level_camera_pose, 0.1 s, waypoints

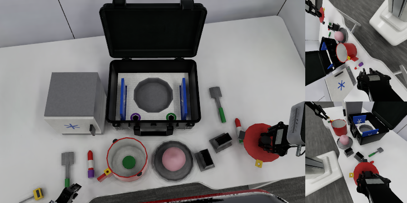R 320 733 217, -38 91 18, 33 -5 94, 28. L -213 763 81, 24 78 58, -43 62 -65, 23. Camera 827, 0 91 42, 100 0 0
R580683304462591518533495594028 L447691270524578558457562435023

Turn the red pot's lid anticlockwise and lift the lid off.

R595692302462591515537500593001 L443692269510579560423545454024
